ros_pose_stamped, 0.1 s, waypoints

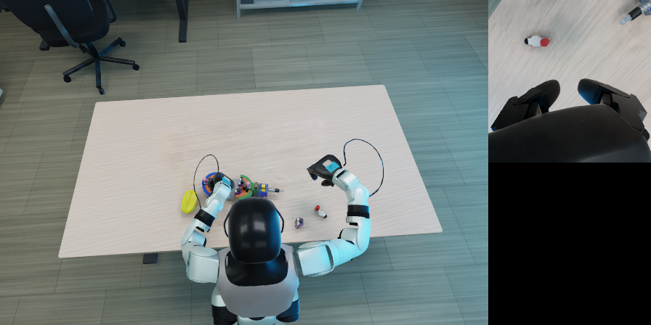R 299 -248 173, 0 0 -100, 70 72 0, 21, tips -11 68 125, -10 96 123, -47 42 56. L 296 140 66, -26 49 -83, 75 -44 -49, 88, tips 18 30 126, 20 135 130, 46 40 54. Camera -112 27 1105, 47 -1 -88, -5 -100 -2
right_pose: {position: {x: 0.2993, y: -0.2477, z: 0.1735}, orientation: {x: -0.375, y: -0.927, z: 0.000, w: 0.003}}
right_gripper: {position: 0.0208}
right_thumb: {thumb_x: -0.0106, thumb_y: 0.0679, thumb_z: 0.1253}
right_index: {index_x: -0.0097, index_y: 0.0956, index_z: 0.1232}
right_middle: {middle_x: -0.0469, middle_y: 0.0424, middle_z: 0.0557}
left_pose: {position: {x: 0.2963, y: 0.1402, z: 0.0655}, orientation: {x: -0.849, y: -0.442, z: 0.002, w: 0.290}}
left_gripper: {position: 0.0877}
left_thumb: {thumb_x: 0.0175, thumb_y: 0.0301, thumb_z: 0.1257}
left_index: {index_x: 0.0202, index_y: 0.1350, index_z: 0.1301}
left_middle: {middle_x: 0.0458, middle_y: 0.0396, middle_z: 0.0542}

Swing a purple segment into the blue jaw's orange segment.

right_pose: {position: {x: 0.2991, y: -0.2476, z: 0.1741}, orientation: {x: -0.376, y: -0.927, z: 0.001, w: 0.002}}
right_gripper: {position: 0.0260}
right_thumb: {thumb_x: -0.0106, thumb_y: 0.0681, thumb_z: 0.1252}
right_index: {index_x: -0.0094, index_y: 0.0944, index_z: 0.1228}
right_middle: {middle_x: -0.0469, middle_y: 0.0424, middle_z: 0.0555}
left_pose: {position: {x: 0.3077, y: 0.1375, z: 0.0662}, orientation: {x: -0.853, y: -0.439, z: -0.004, w: 0.283}}
left_gripper: {position: 0.0903}
left_thumb: {thumb_x: 0.0173, thumb_y: 0.0308, thumb_z: 0.1259}
left_index: {index_x: 0.0202, index_y: 0.1345, index_z: 0.1302}
